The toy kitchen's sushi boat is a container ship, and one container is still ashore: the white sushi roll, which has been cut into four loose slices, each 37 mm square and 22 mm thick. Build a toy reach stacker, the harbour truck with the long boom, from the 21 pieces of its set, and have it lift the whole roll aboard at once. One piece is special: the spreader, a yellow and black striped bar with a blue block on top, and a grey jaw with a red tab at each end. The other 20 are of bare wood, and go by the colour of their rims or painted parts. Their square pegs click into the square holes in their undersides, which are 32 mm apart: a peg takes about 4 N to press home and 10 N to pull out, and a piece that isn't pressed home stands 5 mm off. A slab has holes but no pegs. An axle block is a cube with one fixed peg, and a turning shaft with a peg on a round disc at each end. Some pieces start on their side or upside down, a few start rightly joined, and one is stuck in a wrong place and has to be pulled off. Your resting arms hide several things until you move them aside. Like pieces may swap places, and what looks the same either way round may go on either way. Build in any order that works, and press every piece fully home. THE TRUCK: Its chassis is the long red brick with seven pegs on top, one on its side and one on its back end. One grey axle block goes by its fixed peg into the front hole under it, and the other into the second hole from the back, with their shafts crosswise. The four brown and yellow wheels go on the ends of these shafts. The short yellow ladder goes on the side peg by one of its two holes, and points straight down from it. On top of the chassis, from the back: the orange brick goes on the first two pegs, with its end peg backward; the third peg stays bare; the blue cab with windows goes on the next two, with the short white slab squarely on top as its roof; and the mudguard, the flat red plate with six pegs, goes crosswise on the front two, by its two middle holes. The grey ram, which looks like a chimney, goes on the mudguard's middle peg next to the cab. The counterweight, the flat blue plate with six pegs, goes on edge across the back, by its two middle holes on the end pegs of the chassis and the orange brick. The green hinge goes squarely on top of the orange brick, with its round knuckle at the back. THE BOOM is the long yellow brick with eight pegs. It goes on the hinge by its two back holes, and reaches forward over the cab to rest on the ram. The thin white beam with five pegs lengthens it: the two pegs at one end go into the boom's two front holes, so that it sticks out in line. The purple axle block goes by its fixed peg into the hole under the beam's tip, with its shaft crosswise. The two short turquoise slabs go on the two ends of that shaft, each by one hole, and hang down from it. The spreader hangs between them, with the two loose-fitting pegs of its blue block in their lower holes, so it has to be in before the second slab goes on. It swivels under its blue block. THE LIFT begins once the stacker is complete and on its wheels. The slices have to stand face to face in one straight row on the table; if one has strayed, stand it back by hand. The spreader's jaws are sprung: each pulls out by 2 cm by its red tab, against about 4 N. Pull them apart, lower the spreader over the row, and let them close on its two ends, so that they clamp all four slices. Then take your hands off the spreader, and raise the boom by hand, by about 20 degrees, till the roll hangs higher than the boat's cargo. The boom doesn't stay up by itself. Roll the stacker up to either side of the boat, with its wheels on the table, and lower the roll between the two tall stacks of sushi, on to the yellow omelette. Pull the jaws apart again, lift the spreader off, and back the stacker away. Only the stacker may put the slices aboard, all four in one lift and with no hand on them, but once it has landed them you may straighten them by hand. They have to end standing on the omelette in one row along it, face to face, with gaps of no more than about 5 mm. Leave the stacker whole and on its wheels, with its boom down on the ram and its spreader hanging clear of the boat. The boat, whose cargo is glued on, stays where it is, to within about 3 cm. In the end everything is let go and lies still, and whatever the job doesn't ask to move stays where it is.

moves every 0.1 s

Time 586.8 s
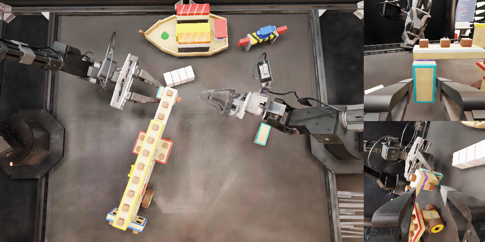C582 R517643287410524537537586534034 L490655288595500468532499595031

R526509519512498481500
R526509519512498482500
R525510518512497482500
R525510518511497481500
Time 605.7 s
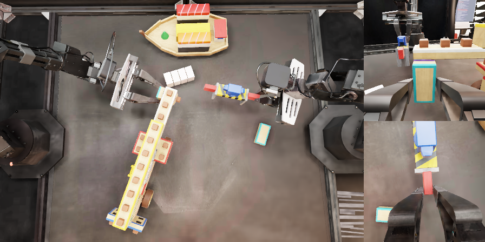C582 R553655285450586511522500598011 L490655288595501468532499595031

R491508475500505498490
R491508476500504498490
R490509476500503498490
R489510475500503498490
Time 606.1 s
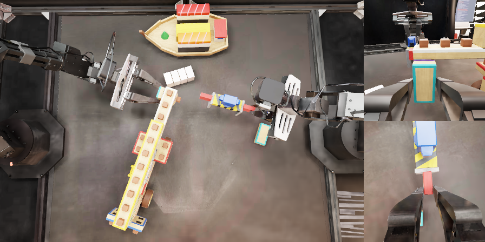C582 R550656277450586514528501596011 L490655288595501468532499595031

R484511475500504498490 L500498500
R478511475500503498490 L500497500
R477514486 L500495500
R478517498 L499496500
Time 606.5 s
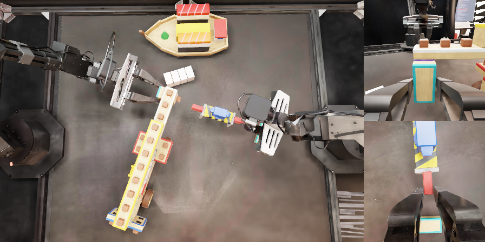C582 R544659270452586515530501595011 L490655288595501468532498595031

R475517506 L500496500
R474516509 L500495499
R476514511 L500495499
R483511508 L500495500
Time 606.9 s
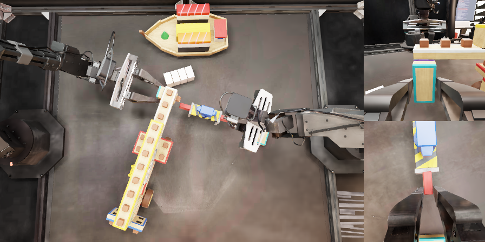C582 R536663272452586515530501595011 L490655288595501468532499595031

R486509507 L500496500
R487508506 L500496500
R488507506 L500496499
R489506505 L500496500
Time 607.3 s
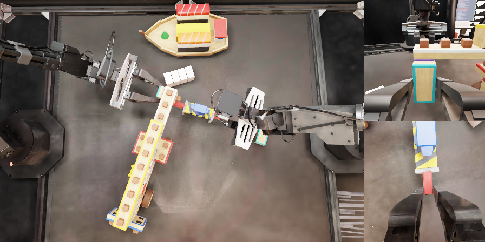C582 R532664273452586515530500595011 L490654288595501468532499595031

R490506504 L500496500
R494506503 L500496500
R494506503 L500496500
R493505504 L500496499
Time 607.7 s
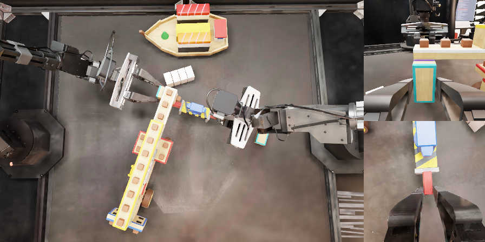C582 R529665274452586515530500595011 L490654288595501468532499595031

R493505505 L500497500
R495505503
R497505502
R499504502
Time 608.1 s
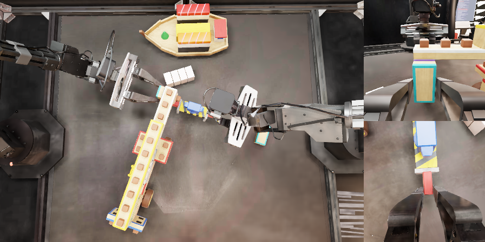C582 R528665274452586515530500595011 L490654288595501468532499595031

R499504502
R499504502
R499504502
R499504502
R499504502
R499503501
hold
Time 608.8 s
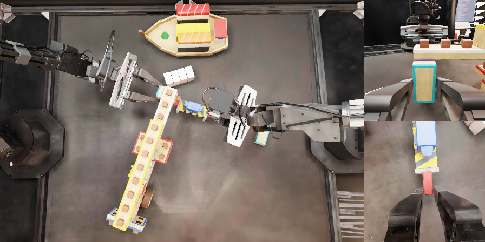C582 R528666275452587515530500595011 L490654288595501468532499595031

hold
hold
hold
R500502502
R500504504500499501490
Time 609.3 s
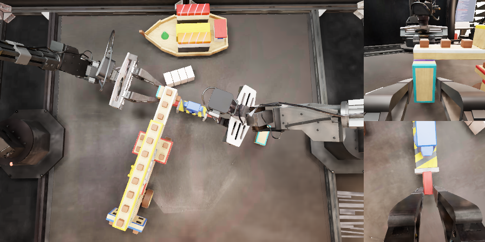C582 R528666275452587515531501595011 L490654288595501468532499595031

R499503504
R499503503
R499503501
R497502501
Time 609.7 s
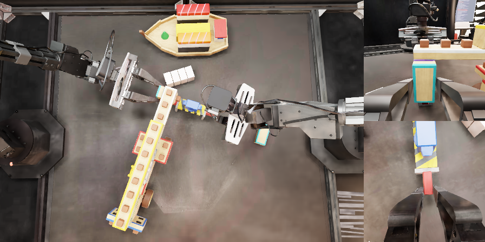C582 R526667276451586515531501595011 L490653288595501468532499595031

R492500503
R489501504
R486500505
R486500506
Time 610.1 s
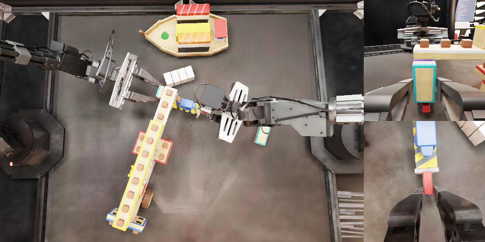C582 R523667277451586515530501595011 L490653288595501468532499595031

R490500504
R492500504
R492500503
R492500503
